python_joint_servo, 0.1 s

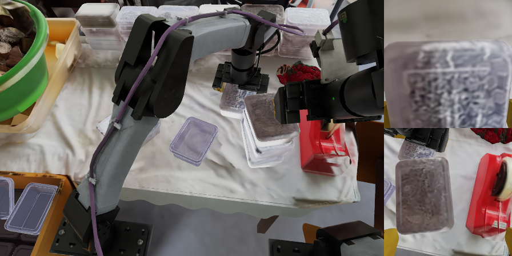R joints 18 53 58 -61 4 6, 228 -169 219, 56 10 -82, 17 -98 -1, 93. L joints -35 138 118 -59 -5 -25, 427 -57 42, 21 -5 -98, -18 -98 1, 92. Camera -85 -8 566, 57 12 -81, 12 -99 -5
right.servo_j([0.309, 0.924, 1.020, -1.057, 0.072, 0.113])
right.gripper.move(0.093)
left.servo_j([-0.619, 2.403, 2.065, -1.031, -0.083, -0.433])
left.gripper.move(0.092)

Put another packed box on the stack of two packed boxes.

left.servo_j([-0.623, 2.431, 2.057, -1.031, -0.085, -0.436])
left.gripper.move(0.093)
